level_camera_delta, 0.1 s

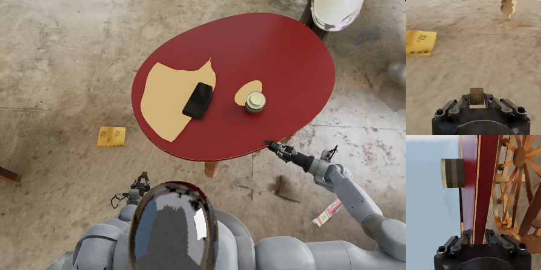R 260 1130 419, -86 11 51, 10 99 -6, 24. L -295 1509 379, 1 65 76, 100 0 -1, 25. Camera 1556, 0 93 37, 100 -1 0

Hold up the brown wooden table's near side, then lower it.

R500500500500500500480 L525500499500513500489
